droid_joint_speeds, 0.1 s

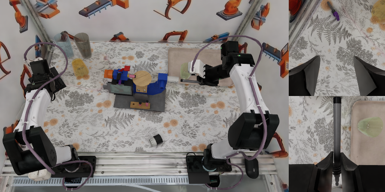R joints -4 86 82 -69 -32 -88, 323 -269 209, 28 51 -82, 96 -10 26, 12. L joints 14 73 53 -26 -14 -14, 321 415 155, 60 38 -71, 56 -83 3, 62. Camera -172 7 954, 49 -2 -87, -1 -100 2

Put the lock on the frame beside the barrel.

[0.00, 0.00, 0.00, 0.00, 0.00, 0.00, 1.00, -0.09, 0.57, 0.13, 0.28, -0.39, -0.50, 0.34]
